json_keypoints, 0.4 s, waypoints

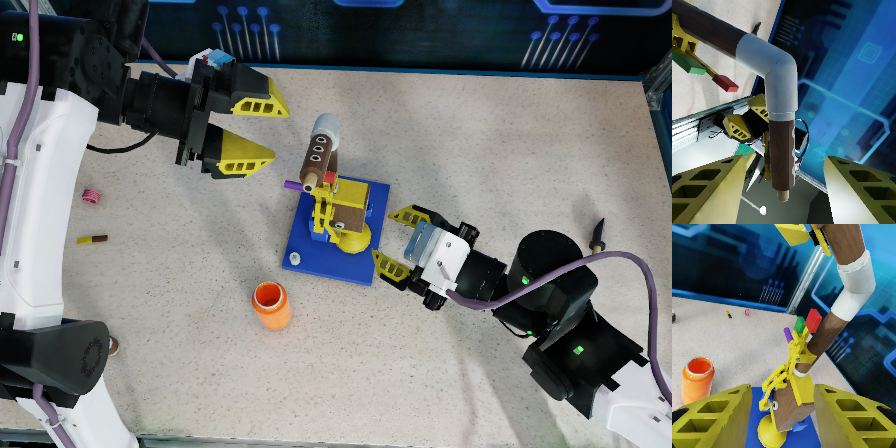R 282 -23 267, 50 85 -17, 82 -40 41, 39. L 347 110 376, 0 -93 -36, 39 -33 86, 50. Camera 34 34 826, 43 1 -90, 4 -100 1
{"right": {"points": [222.2, -125.4, 287.3, 257.7, -11.7, 254.4, 306.1, -35.0, 278.8]}, "left": {"points": [347.5, 222.3, 419.2, 361.1, 98.7, 406.4, 333.8, 122.0, 345.9]}}

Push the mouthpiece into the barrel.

{"right": {"points": [295.0, -150.3, 282.8, 345.6, -54.7, 223.1, 391.3, -89.9, 234.3]}, "left": {"points": [324.6, 290.7, 373.0, 361.5, 183.5, 320.2, 327.6, 219.3, 270.3]}}
